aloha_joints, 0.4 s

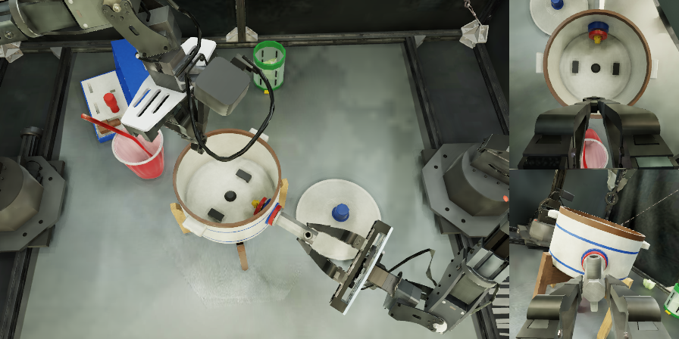R joints 54 21 39 -92 89 -48, -128 -103 157, 56 83 0, 79 -53 32, 22. L joints 1 2 -12 -9 87 34, -15 60 289, -18 -25 -95, -86 51 3, 6. Camera -317 -14 778, 44 -1 -90, -3 -100 0
[0.017, 0.030, -0.204, -0.162, 1.518, 0.588, 0.12, 0.937, 0.368, 0.676, -1.612, 1.556, -0.839, 0.40]

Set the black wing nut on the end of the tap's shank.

[-0.064, 0.148, -0.291, -0.156, 1.444, 0.558, 0.00, 0.937, 0.368, 0.676, -1.612, 1.556, -0.839, 0.00]
